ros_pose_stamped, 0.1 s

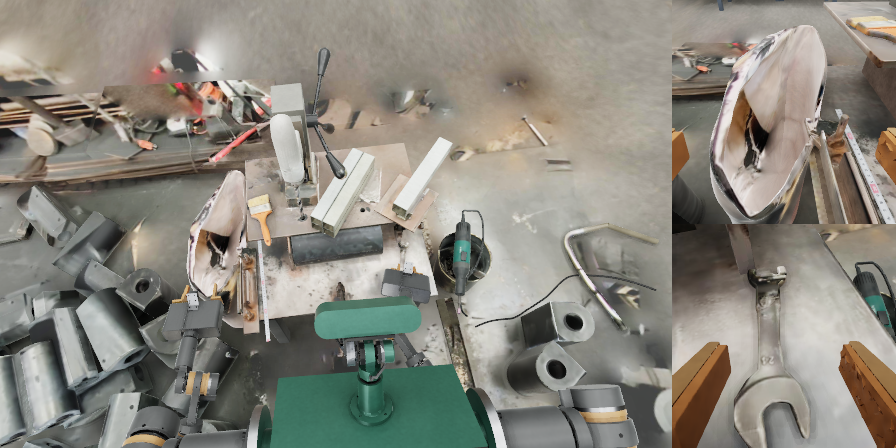R 489 -192 71, 74 -21 -63, -27 -96 0, 42. L 422 428 215, 94 0 -34, 0 -100 0, 72. Camera 35 44 1333, 45 -1 -89, -7 -100 -2
right_pose: {position: {x: 0.4891, y: -0.1915, z: 0.0706}, orientation: {x: 0.895, y: -0.123, z: 0.424, w: 0.060}}
right_gripper: {position: 0.0418}
left_pose: {position: {x: 0.4220, y: 0.4284, z: 0.2154}, orientation: {x: -0.819, y: -0.001, z: -0.573, w: 0.001}}
left_gripper: {position: 0.0720}

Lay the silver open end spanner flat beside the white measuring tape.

right_pose: {position: {x: 0.4938, y: -0.1837, z: 0.0704}, orientation: {x: 0.897, y: -0.123, z: 0.420, w: 0.060}}
right_gripper: {position: 0.0412}
